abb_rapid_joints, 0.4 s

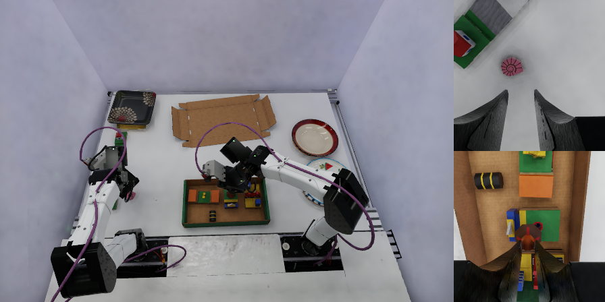R joints 50 91 67 -45 -22 -34, 183 -24 105, -5 50 -87, 100 -2 -7, 14. L joints 4 60 41 -47 -18 -42, 212 356 86, 36 35 -87, 77 -63 7, 31. Camera -158 4 953, 51 -2 -86, -3 -100 1
T_ROB_R: MoveAbsJ [49.5,90.7,67.1,-44.7,-21.5,-34.2], vmax, fine, tool0;
T_ROB_R: g_MoveTo 14.0;
T_ROB_L: MoveAbsJ [4.4,60.4,41.2,-46.6,-18.4,-42.4], vmax, fine, tool0;
T_ROB_L: g_MoveTo 30.5;

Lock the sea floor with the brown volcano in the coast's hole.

T_ROB_R: MoveAbsJ [49.6,90.0,66.9,-42.7,-19.3,-33.9], vmax, fine, tool0;
T_ROB_R: g_MoveTo 0.0;
T_ROB_L: MoveAbsJ [4.4,62.1,41.0,-47.3,-21.5,-42.3], vmax, fine, tool0;
T_ROB_L: g_MoveTo 31.0;
